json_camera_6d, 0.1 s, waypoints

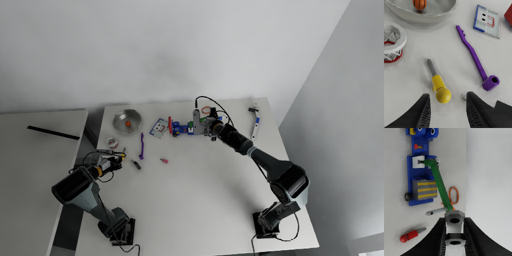R 76 -29 992, -21 -20 96, -4 -98 -21, 20. L -365 154 1055, 29 -27 92, 95 -1 -30, 38. Camera 1029, -1 -57 -82
{"right": {"position": [0.076, -0.029, 0.992], "rotation": [-0.976, 0.087, -0.198, -0.044, -0.976, -0.212], "gripper": 0.020}, "left": {"position": [-0.365, 0.154, 1.055], "rotation": [-0.085, -0.963, -0.255, 0.954, -0.005, -0.301], "gripper": 0.038}}

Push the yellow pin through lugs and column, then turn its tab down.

{"right": {"position": [0.066, -0.045, 0.987], "rotation": [-0.966, 0.061, -0.251, 0.003, -0.969, -0.248], "gripper": 0.000}, "left": {"position": [-0.367, 0.163, 1.063], "rotation": [-0.099, -0.973, -0.208, 0.953, -0.033, -0.300], "gripper": 0.038}}
